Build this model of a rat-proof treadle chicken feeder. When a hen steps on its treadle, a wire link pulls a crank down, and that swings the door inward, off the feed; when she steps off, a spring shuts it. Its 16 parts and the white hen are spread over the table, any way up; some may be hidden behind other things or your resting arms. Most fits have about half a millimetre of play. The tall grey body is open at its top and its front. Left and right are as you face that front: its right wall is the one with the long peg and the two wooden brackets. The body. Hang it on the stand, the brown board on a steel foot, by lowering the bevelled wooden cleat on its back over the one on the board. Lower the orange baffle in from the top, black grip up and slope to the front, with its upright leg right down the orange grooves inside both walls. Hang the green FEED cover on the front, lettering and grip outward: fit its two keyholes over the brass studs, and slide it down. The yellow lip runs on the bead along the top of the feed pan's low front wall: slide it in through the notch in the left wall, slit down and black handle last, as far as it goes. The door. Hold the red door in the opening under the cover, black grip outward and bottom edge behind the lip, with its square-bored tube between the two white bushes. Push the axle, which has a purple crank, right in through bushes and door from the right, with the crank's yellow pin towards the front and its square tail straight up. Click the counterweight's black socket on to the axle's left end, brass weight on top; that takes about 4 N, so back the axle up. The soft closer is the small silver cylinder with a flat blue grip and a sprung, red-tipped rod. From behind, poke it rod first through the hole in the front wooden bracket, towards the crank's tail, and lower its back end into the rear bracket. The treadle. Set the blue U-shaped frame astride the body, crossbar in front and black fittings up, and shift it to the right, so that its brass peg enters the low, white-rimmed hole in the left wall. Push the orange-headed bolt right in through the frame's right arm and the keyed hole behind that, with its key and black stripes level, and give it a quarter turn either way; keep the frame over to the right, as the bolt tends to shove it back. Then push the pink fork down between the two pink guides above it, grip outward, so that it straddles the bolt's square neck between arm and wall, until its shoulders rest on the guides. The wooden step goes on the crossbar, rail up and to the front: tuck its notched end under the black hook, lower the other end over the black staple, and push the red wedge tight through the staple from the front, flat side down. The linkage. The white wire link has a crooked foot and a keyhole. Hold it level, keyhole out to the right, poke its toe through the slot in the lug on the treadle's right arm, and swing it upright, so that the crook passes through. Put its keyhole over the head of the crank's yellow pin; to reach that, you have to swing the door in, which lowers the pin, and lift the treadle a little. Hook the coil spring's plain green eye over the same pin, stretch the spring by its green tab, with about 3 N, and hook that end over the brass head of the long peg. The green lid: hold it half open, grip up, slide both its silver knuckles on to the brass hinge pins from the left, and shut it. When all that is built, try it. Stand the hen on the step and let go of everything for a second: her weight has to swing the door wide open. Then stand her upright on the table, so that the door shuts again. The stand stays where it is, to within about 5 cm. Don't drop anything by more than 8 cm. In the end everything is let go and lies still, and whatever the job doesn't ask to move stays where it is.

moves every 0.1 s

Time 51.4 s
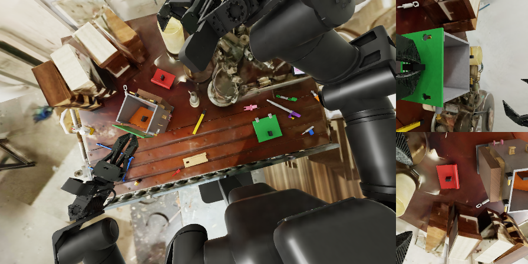C589 R480601318441579517432440542095e593581277 L437625252534538586593500463010e454597120

L501499502
L501499503
L501500503
L501500503
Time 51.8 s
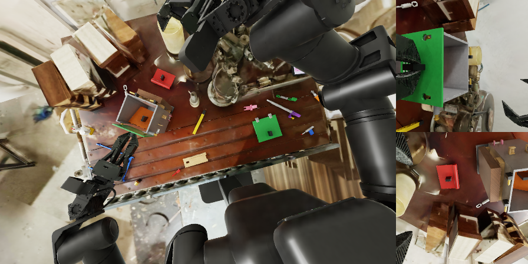C589 R480601318441579517432440542095e593581277 L437625252534538586593500463010e453597120

L501501503
L502500504
L502500504
L502500504
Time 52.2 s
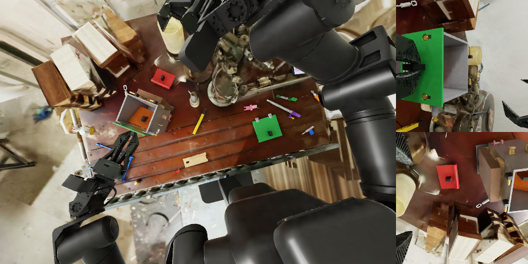C589 R480601318441579517432440542095e593581277 L438625254534538586593500463010e453598121

L502500504
L501500503
hold
hold
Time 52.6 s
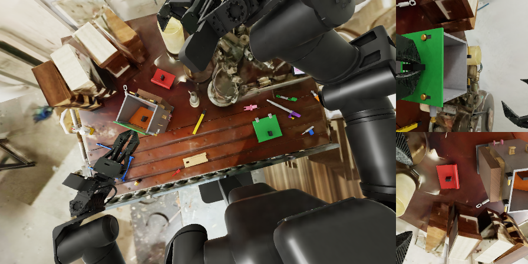C589 R480601318441579517432440542095e593581277 L438625255534538586593500463010e452598121

hold
L500501500
L500502499501500499491
L500502499
L500503499
L499504499
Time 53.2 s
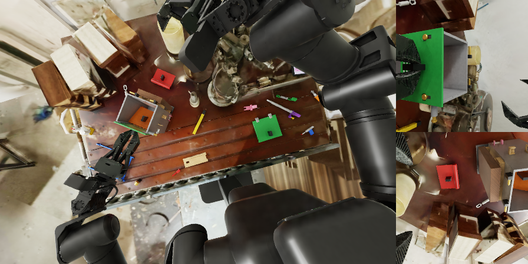C589 R480601318441579517432440542095e593581277 L438625254535537586593500463010e452598121

L499505499
L500505499
L500506499
L499506499
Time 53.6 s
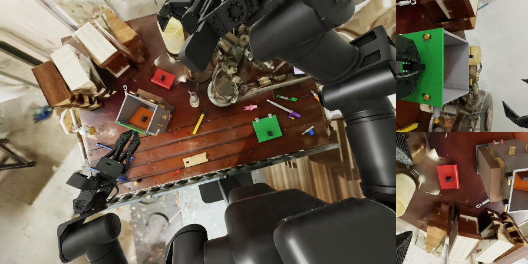C589 R480601318441579517432440542095e593581277 L438627254535537586593500463010e453599121

L499506499
L499505499
L499503499
L499502499
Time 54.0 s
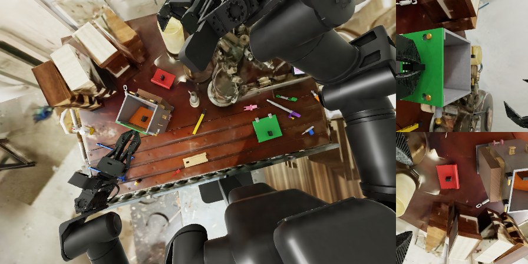C589 R480601318441579517432440542095e593581277 L438628255535536586593500463010e453599121

L499502499
L499502499
L499502499
L500502499
L500502499
L500502499
L500502499499500500520
L500502499499500500520
L500501500500500500517
L500500500500500501507
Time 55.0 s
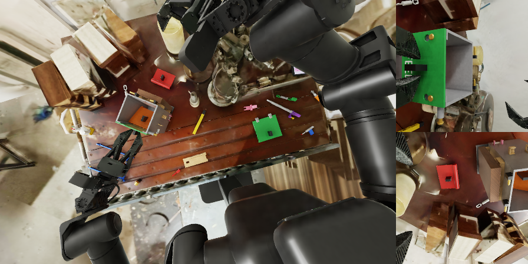C589 R480601318441579517432440542095e593581277 L438629254535537586593500463027e453599121

hold
hold
hold
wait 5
L497496492500500499527
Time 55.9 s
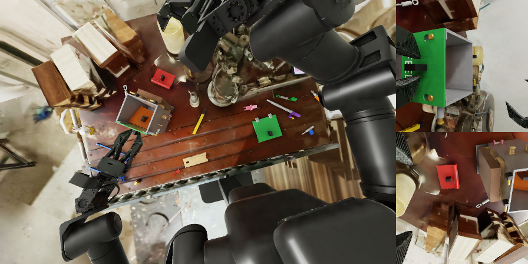C589 R480601318441579517432440542095e593581277 L438628254534537586593500463031e453598120

L494493485500500499527
L490490478499500499521
L488488475499499498508
L490490479494496490500
